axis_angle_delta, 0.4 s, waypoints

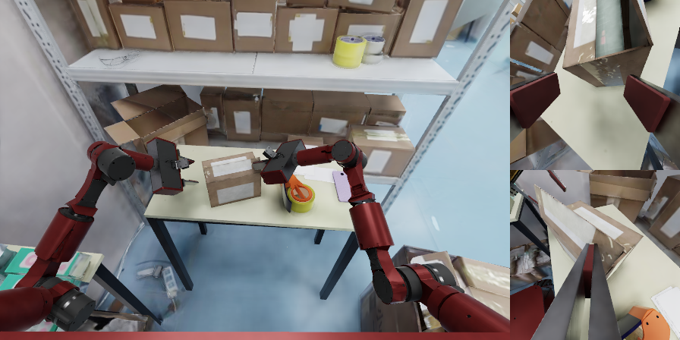R 669 -6 166, 39 75 -54, 89 -46 0, 0. L 660 212 143, 50 -49 -72, -87 -25 -43, 69. Base. Head 0 45. Camera 93 -1 717, 71 0 -70, 0 -100 0

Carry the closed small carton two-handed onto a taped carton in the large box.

right position: 2.2 0.6 -0.8; rotation: 0.22 -0.60 0.77 0.6
left position: 0.0 -0.1 0.0; rotation: 0.06 -0.99 -0.09 0.2; gripper: 6.9
base: 0.0 0.0 0.0
head: 0.0 -0.2
